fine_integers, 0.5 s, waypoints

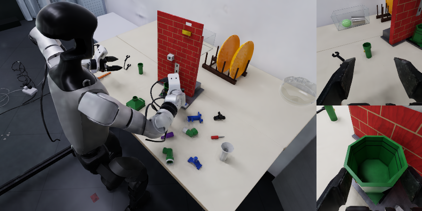R 391 -6 36, 47 73 -49, 84 -54 0, 63. L 262 230 120, 95 -19 -25, -23 -96 -14, 60. Camera -118 -534 683, 44 54 -72, 77 -64 0
39113,-634,3610,-20706,-11345,-12105,6293,26172,23026,12042,24280,-4116,18970,6016

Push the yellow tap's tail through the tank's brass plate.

39227,-672,3717,-20640,-11331,-12204,7498,26174,23029,12026,24254,-4144,18985,6014
